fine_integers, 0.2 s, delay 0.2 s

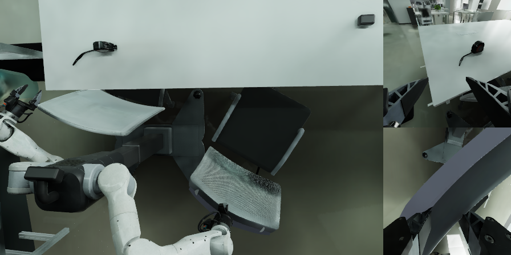R -197 -599 165, 15 -9 -98, 98 15 14, 37. L 360 397 148, 76 -33 -56, -39 -92 2, 80. Camera 322 -642 1306, -12 18 -98, -1 -98 -18
-19711,-59891,16475,19376,22457,431,3659,35988,39707,14817,25616,-5075,13534,7960

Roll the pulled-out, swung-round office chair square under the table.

-17345,-62013,16381,18472,22931,294,0,35988,39707,14817,25616,-5075,13534,7960
